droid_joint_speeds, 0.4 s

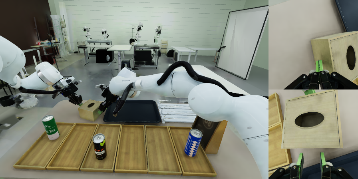R joints 15 58 40 -66 -7 134 -28, 586 201 56, -6 55 -84, 92 -30 -26, 37. L joints 13 22 -8 -106 -37 121 49, 636 354 59, 4 -54 -84, -39 -78 48, 1. Camera -85 -19 558, 90 1 -44, 2 -100 2

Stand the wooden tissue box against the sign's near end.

[0.14, 0.14, -0.04, 0.30, -0.02, -0.12, 0.02, 0.56, -0.03, -0.04, -0.03, -0.06, -0.02, 0.05, -0.03, 1.00]
